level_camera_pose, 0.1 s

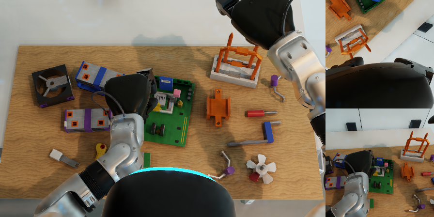R 125 610 414, -22 89 40, -73 -42 53, 50, tips -32 53 137, -33 111 128, -56 40 57. L -30 793 359, 35 88 32, 1 -34 94, 6, tips -2 77 128, 3 89 131, 43 42 57. Camera 859, -1 92 38, 100 1 0
R531652354478589540427458553050t500500500i500500500m500500500 L493698340535588532501466594006t500500500i500500500m500500500

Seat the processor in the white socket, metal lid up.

R531652354478589540427458553056 L494701339535588532500466594003t500499500i500501500
